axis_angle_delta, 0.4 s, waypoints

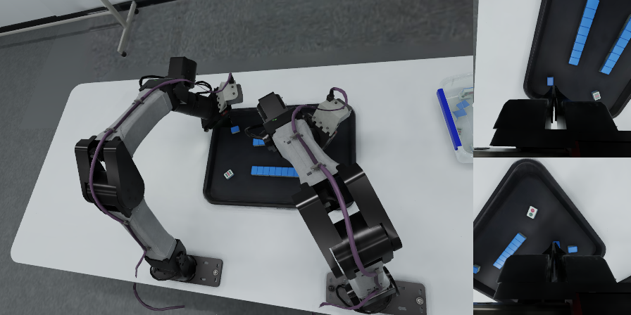R 317 -104 59, 39 -36 -85, -67 -74 0, 0. L 399 146 70, 18 -54 -82, -95 -31 0, 0. Camera -12 -196 837, 35 35 -87, 13 -94 -32

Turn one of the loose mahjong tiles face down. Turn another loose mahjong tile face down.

right position: 4.7 0.2 0.5; rotation: 0.69 0.50 -0.52 34.6; gripper: 3.8
